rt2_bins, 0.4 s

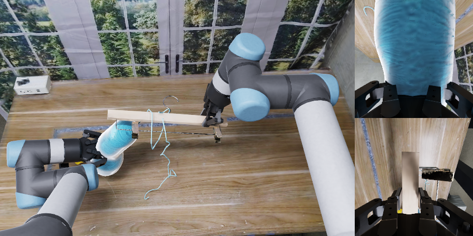R 556 -77 352, 0 26 -97, -100 -1 0, 27. L 553 225 209, 22 -88 -41, 98 20 8, 40. Camera 42 46 1131, 55 -4 -83, -7 -100 0

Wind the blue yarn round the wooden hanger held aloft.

0 141 128 124 128 128 128 255 112 128 125 128 128 128 255
